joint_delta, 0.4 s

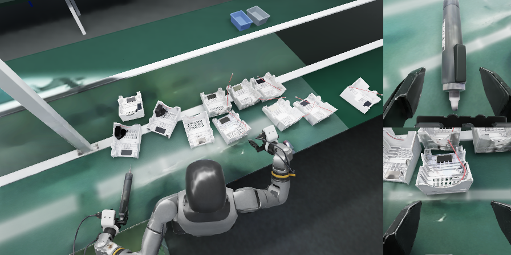R joints -12 -52 -33 -18 18 72 58, 298 -277 164, 72 31 -62, 36 -93 -5, 82. L joints 67 35 43 9 -47 -14 -61, 21 374 58, 80 -8 -60, -8 -100 2, 65. Camera -120 49 1053, 48 -2 -87, -5 -100 -1

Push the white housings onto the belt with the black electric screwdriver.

R500500500500500500500501 L515499502502509493501501
